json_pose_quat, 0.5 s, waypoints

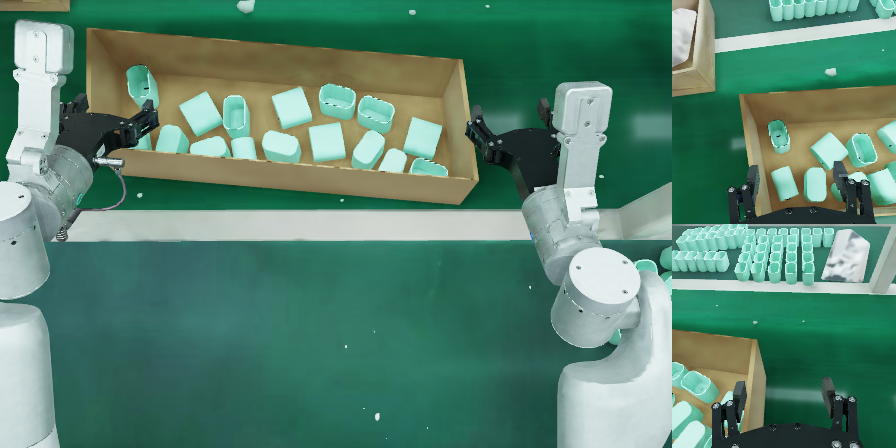R 576 -222 161, 89 9 -45, 10 -100 0, 71. L 593 237 165, 74 -9 -66, -12 -99 0, 71. Camera 300 -7 856, 21 -1 -98, -2 -100 1
{"right": {"position": [0.576, -0.222, 0.161], "rotation": [0.027, -0.852, -0.040, -0.522], "gripper": 0.071}, "left": {"position": [0.593, 0.237, 0.165], "rotation": [0.027, 0.911, -0.054, 0.409], "gripper": 0.071}}

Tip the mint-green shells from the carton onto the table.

{"right": {"position": [0.602, -0.193, 0.155], "rotation": [0.019, -0.921, -0.032, -0.388]}, "left": {"position": [0.639, 0.268, 0.156], "rotation": [0.010, 0.943, -0.012, 0.332]}}
